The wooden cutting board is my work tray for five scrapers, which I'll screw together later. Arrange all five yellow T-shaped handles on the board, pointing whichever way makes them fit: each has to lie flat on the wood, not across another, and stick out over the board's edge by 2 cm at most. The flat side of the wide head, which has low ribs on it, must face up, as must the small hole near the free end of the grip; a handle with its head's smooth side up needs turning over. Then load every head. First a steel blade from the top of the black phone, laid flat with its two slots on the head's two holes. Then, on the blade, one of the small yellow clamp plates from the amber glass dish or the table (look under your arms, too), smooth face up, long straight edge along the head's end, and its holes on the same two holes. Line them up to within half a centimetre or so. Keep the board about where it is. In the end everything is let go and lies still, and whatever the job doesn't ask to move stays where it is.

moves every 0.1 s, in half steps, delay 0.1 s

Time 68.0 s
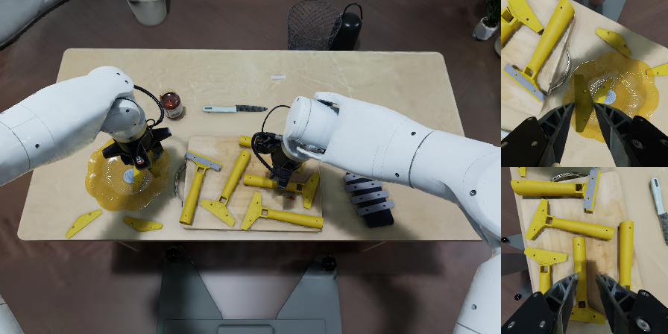C568 R520691321477597504516500599027e578585271 L442691329499600497409498459029e412586270

R559504486502492496500 L530496506500486500500
R559504484502492496500e539496479 L530498504498486500500
R559504482502492494500e537498479 L530500504498484502500
R555504482500492496500 L530500504500484502500
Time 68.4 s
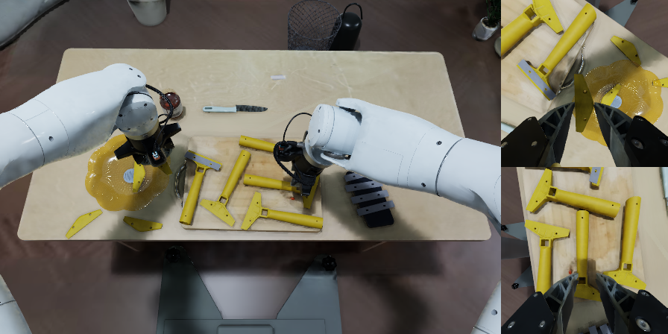C568 R532692319481598504510498599027e585583267 L448691330498600496414497448029e416586272

R555504482500490496500 L530498504500486500500
R559506484500492494500 L530500504498486500500
R557506484500492494500 L530500504498484502500
R559506484502492494500 L528502504498484502500
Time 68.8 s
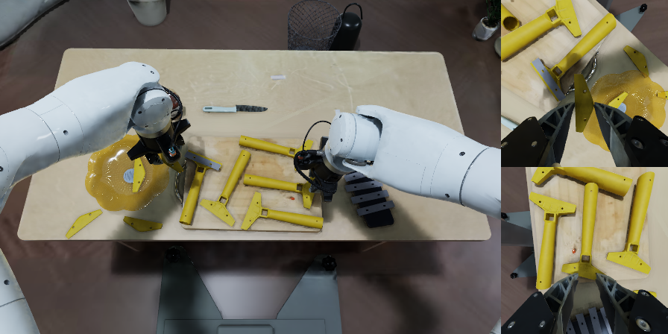C568 R543693315484599502504498600027e590582264 L453691331498600495421496439029e420586274

R559506484502492494500 L526502502498484500500
R557508482500492496500 L522502502500484500500
R557508482500492496500e530504476 L520502503500484502500
R559508482500492494500e530506476 L520502503498486502500
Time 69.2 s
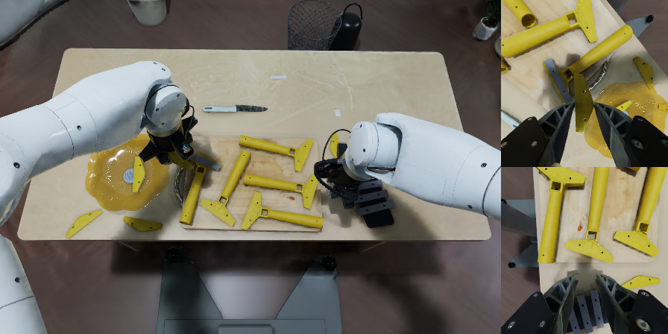C568 R554694312487599502497497600027e595581260 L458691331498600495429495430029e423587276

R555508482500492496500 L520504503498486500500
R555510482500492496500 L518504501498484500500
R557510484500492494500 L516504501498484502500
R555510484500492494500 L514504501500484502500
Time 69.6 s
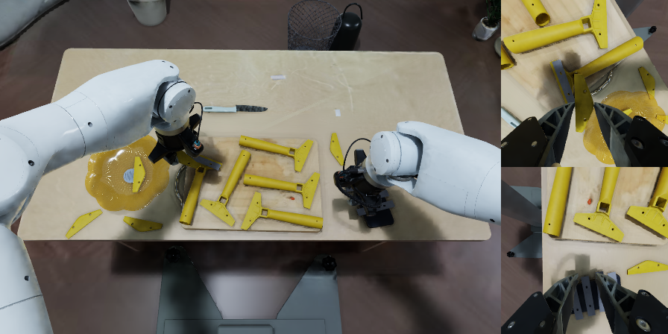C568 R566696309490600502491497600027e600581255 L461692332497600493437493422029e426588278

R555510484500492496500 L514504501500484500500
R549510484500492496500 L512504501498484500500
R543510487500492494500 L512504501498484502500
R524506492 L508504499500492500500
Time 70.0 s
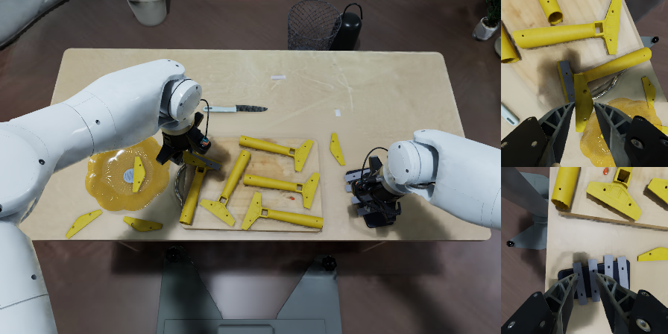C568 R576698306494600502484497599027e603581252 L463692332497600493447492415029e428590278

R522506494498496498500 L508504499500492500500e500512502
R524506494500494496500 L508504499498488500500
R522506494 L506504500498490500500
R514506495500494498500e508508493 L506504500500492500500
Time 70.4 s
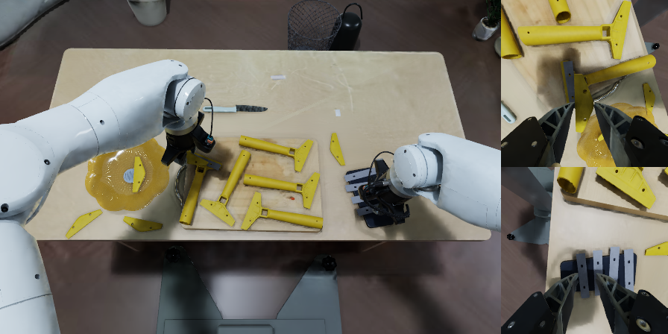C568 R580699305496600501481498598027e603581251 L465693332496600492453492412029e428591279

R516506497500492498500e508508493 L506504500500492500500
R512506495 L506504500498494500500
R512506495500496496500 L506504500498494500500
R514508493500494496500 L506504500500492500500
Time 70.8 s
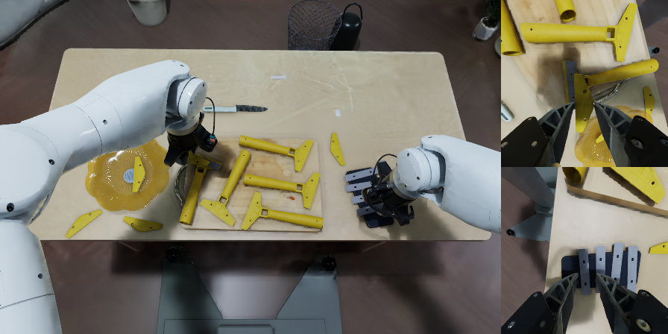C568 R583700305497600501477498597027e604582251 L465694332496600492458491410029e429592279

R508506495 L506504500
R506508496498496498500 L506504500
R508510497 L504504498
R506508496 L504502500
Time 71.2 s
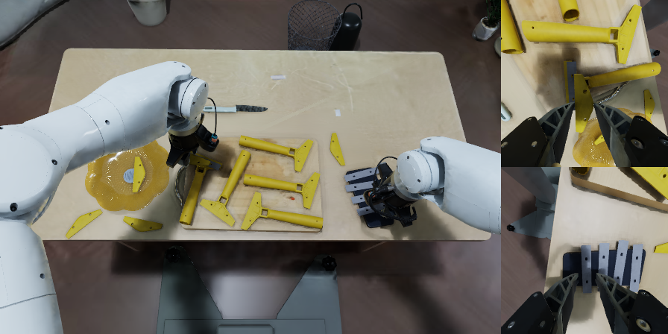C568 R584701304499600500474499597027e604582251 L466694332496600492460491409029e430593279

R504504498
hold
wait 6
R498506500 L504502502
R496510502 L510504503
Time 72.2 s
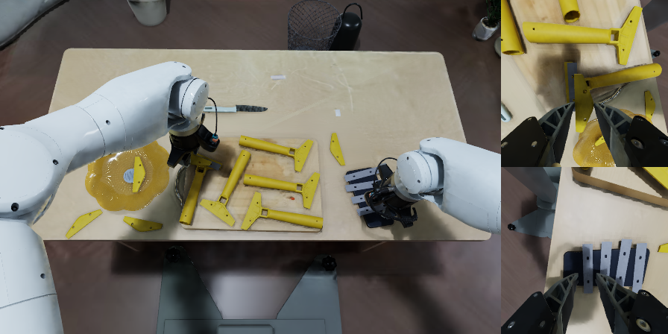C568 R585702304499600500474500596027e604583251 L466695332496600492461491408029e430593280

R496508502 L512506503
R496508504 L510506503
R496508506 L510506503
R496508504 L510504503
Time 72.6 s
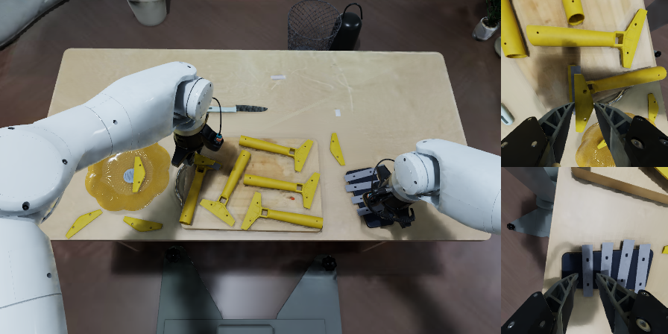C568 R585704304500600500473500596027e603584253 L468696333496600492461491408029e432594280

R496508504 L512506503
R496508502 L512506503
R496506502 L512506501
R496506502 L510508501
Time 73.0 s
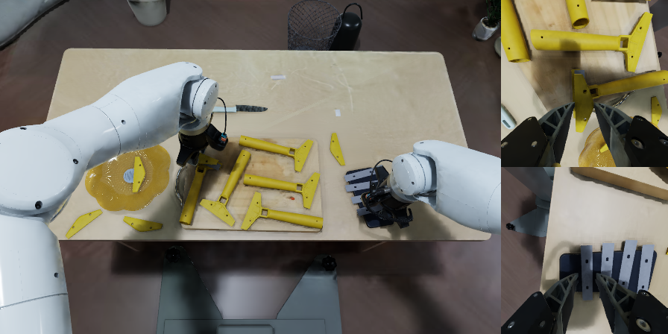C568 R585706305500600500473500596027e603585253 L471697334496600492461491408029e434595281

R496504502 L510510503
R496504502 L508508503
R496502502 L506510502
R498502502 L502512500
